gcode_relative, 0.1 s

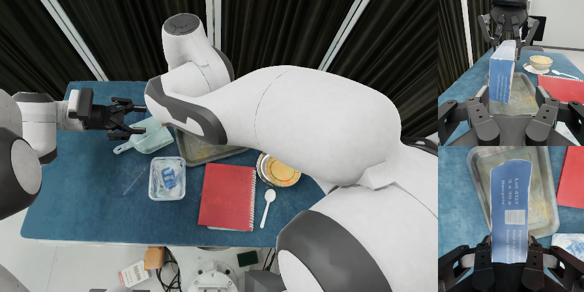R 569 54 168, 1 2 -100, -100 -5 -1, 38. L 538 209 162, 9 -97 -23, -99 -11 6, 65. Camera 178 -24 843, 38 -1 -93, 2 -100 1

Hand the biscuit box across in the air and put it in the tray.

T1 G91 G1 X-3.3 Y-14.9 Z-10.7 A-0.1 B-1.1 C3.8 S0.4
T2 G91 G1 X-13.4 Y-9.7 Z-11.1 A6.8 B3.0 C-2.2 S26.1
